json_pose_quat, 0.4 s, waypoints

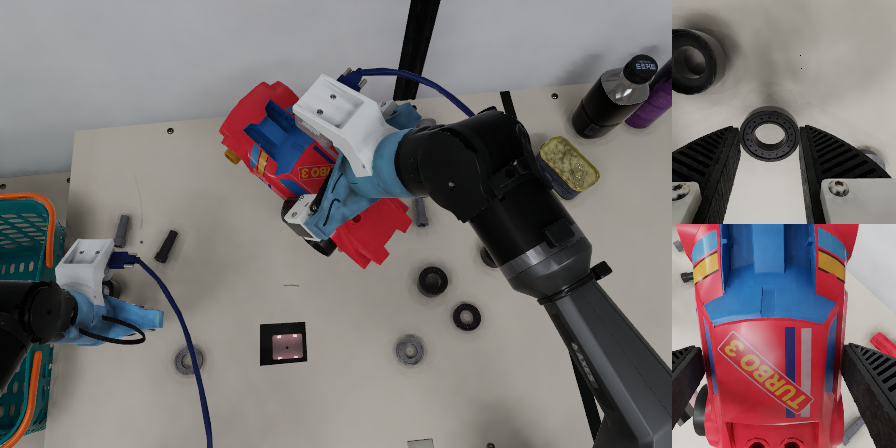R 409 -52 228, 40 44 -81, 73 -68 -1, 95. L 292 252 48, 9 1 -100, -12 -99 -2, 39. Camera 169 -44 723, 33 -3 -94, -11 -99 -1
{"right": {"position": [0.409, -0.052, 0.228], "rotation": [0.130, -0.871, -0.379, -0.284], "gripper": 0.095}, "left": {"position": [0.292, 0.252, 0.048], "rotation": [0.008, -0.997, 0.061, -0.044], "gripper": 0.039}}

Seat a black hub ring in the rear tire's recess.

{"right": {"gripper": 0.054}, "left": {"position": [0.339, 0.169, 0.087], "rotation": [-0.028, -0.941, 0.168, -0.292], "gripper": 0.026}}
